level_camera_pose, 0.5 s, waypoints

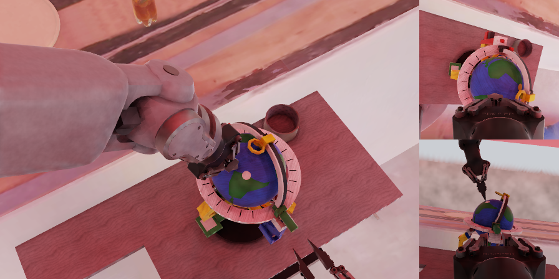R 162 760 179, -52 0 85, 85 -13 51, 27. L 42 691 305, 35 92 17, 68 -38 63, 0. Camera 882, 0 89 46, 100 0 0
R540690295448500585585487551027 L510673326535592517568462563000

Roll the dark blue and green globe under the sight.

R541690295448500586585487551028 L512672333535592518568462563000
